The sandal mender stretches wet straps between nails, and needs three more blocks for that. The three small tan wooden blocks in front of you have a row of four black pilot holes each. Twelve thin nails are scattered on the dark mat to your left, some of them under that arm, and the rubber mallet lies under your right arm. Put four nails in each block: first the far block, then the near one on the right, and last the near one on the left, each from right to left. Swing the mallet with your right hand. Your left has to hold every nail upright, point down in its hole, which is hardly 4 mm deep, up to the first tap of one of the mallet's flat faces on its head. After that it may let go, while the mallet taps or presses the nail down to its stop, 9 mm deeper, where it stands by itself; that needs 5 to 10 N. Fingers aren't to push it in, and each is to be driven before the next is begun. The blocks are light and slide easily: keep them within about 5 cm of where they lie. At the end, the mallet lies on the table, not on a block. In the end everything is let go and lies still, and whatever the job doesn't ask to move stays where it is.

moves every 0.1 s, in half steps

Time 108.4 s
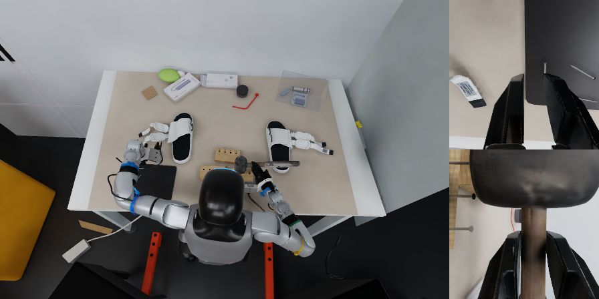C561 R530734366455508589496400507020e570723283 L415745372489598513492513401016e421698319

R487468491510502503490 L438538480475484549500
R487468491508502503490 L454522485482486538500
R490466497511500505490 L467506487490488523500
R492468501513500505490 L475500491495490513500e500490504
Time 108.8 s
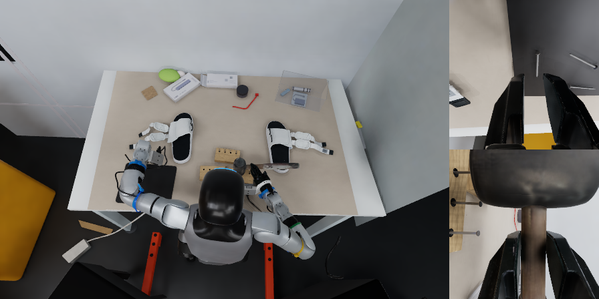C561 R529734364456510589495401509020e570723281 L410750371470595504493502400016e423701322

R494468505513500505490 L479494492499490506500e498486500
R494468505513500505490 L483496492500490504500
R494468505513500507490 L485498491500490502500
R494468505513498507490 L483494496500492502500
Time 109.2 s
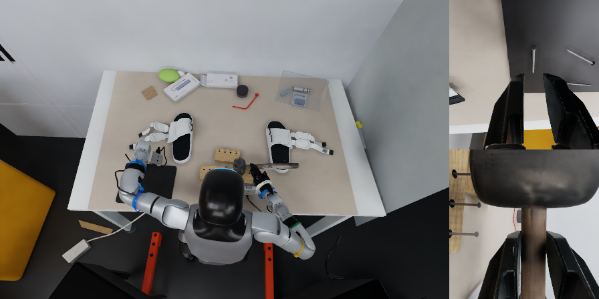C561 R529733364456510589495401509020e569723281 L409750370468595503495501400016e423700323

R496472504513500507490 L488494497500494502500
R498480504508500503490 L492496499
R500488504
R500492502
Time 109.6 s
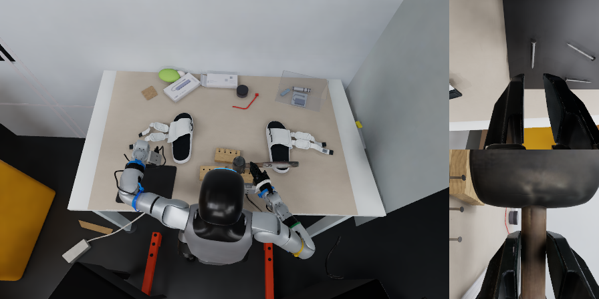C561 R528730364456505589497400504020e569723281 L408750370468595502497501400016e423700323

hold
hold
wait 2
L500508498
L500518498
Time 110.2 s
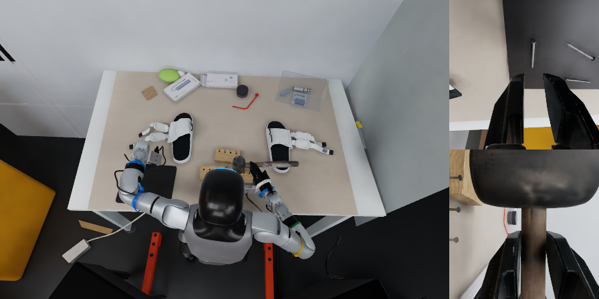C561 R528730364455504589497400503020e569723281 L408750370468595502498501400016e423700323

L500528498500498500500
L502534498
L498530498
L496526498
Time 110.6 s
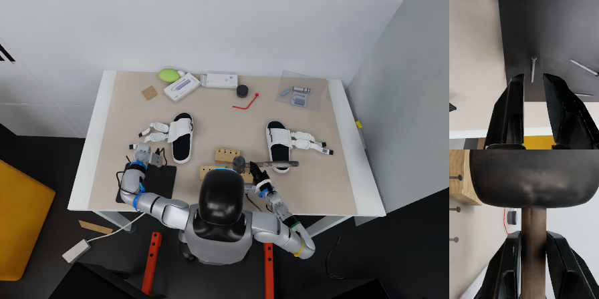C561 R528730364456504589497400503020e569723281 L408755370468595502499501400016e424702323

L496520498
L498516496
L500510498
L500508498e500494504
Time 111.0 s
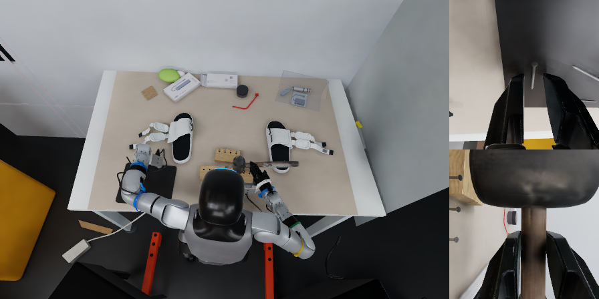C561 R528730364456504589497400503020e569723281 L408756370468595502499501400016e424703323

L500506498e500492504
L502506496
L502506496
L502504498
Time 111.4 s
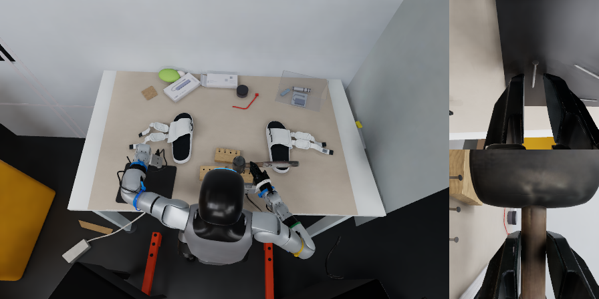C561 R528730364456504589497400503020e569723281 L407756370467594502499502400016e424702324

L502504498
L502504498
L502504498
L502504498
L502504498
L502504498
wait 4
R500496500502500502490 L502504498498500500484
R500490500 L502504498498500500484
R498478502511500505490 L502504498498500500494
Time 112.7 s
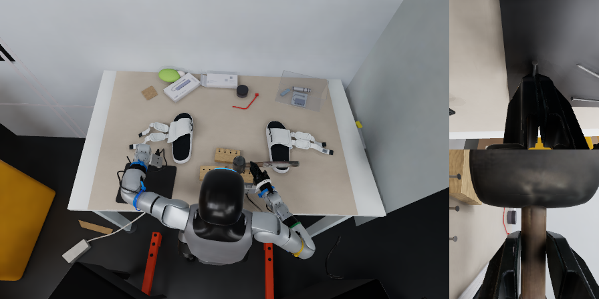C561 R529729364456503590497400503020e569723282 L407756371467594503498503400001e424702324

R494468505515500509490 L502502496
R489466509521500510490 L506486497499506494500
R485466514523500512490 L510470497501512488500
R483476514521500508490 L534442502503522474500
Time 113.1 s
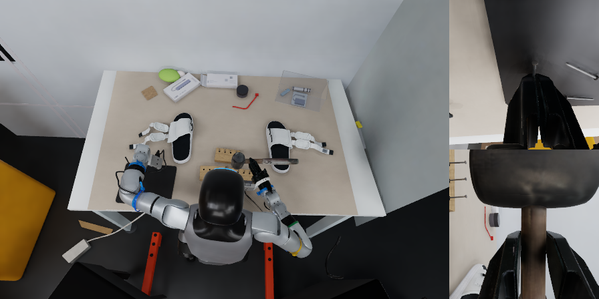C561 R527723366456490589504401491020e568725283 L409754369472596502494500400001e423700322

R483490514513500505490 L558418514508526463500
R485496510508498501490 L600410514507526455500
R489498509 L632412513507522449500
R492502505 L654422508505516449500
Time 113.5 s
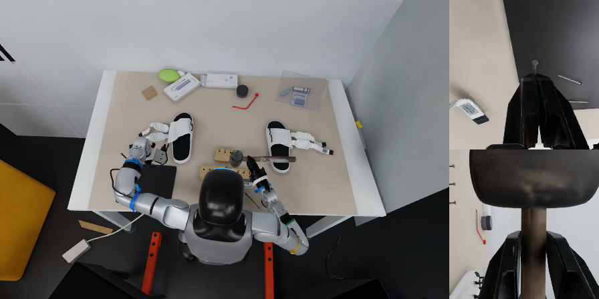C561 R525722367456485589506401486020e566728285 L426742370498600505481505402001e422694321

R494500503 L659432506503508449500e507478513
R496500500 L663446499501502452500e510486521
L662462489495496452500
L661482483493490452500
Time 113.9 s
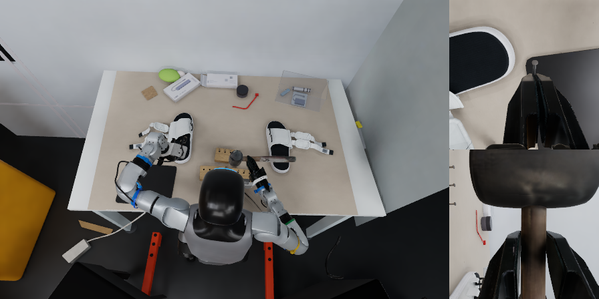C561 R525722367456485589506401486020e566728285 L454734369527596503481508402001e424693325

L661482485495484450500
L659490486497476448500
L659496486498472446500
L651508484500464442500
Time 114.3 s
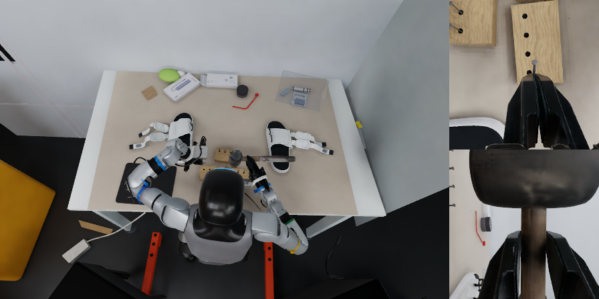C561 R524722367456485588506401486020e566728285 L483736365556583504496507400001e429704330

L641514487500456440500
L622518495504448437500
L605516503510442437500
L572510515514444444500e541598431
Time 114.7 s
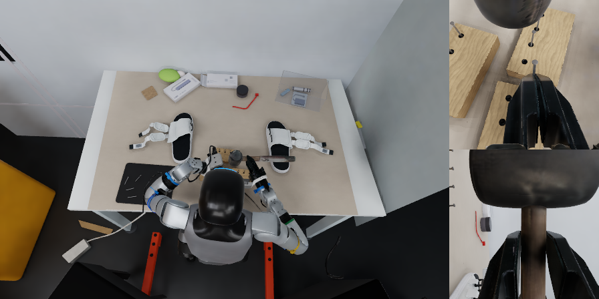C561 R524722367456485588506401486020e566728285 L504743361579557522528498404001e438725325

L551502523517450454500e533570430
L531494527519462468500
L524494518515474474500
L508500515513486489500
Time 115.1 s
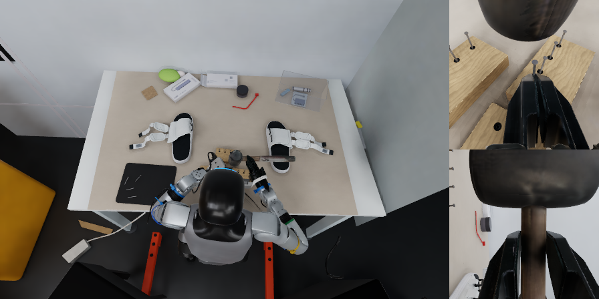C561 R524722367456485588506401486020e566728285 L509745363581541542547496412001e443734315

L505504508510494495500
L503502506506498499500
L502498502
L504492502
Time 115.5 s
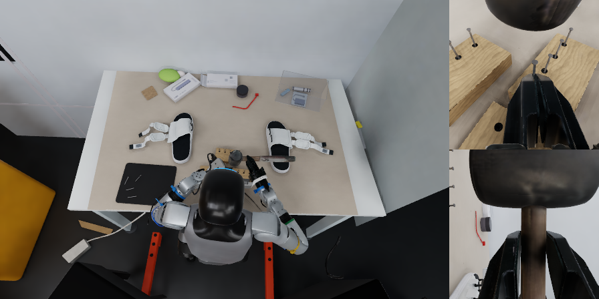C561 R524722367456485588506401486020e566728285 L510747364581539545549497413001e443734314

L504492502
L504492502
L502492502
L502492502
L502492500
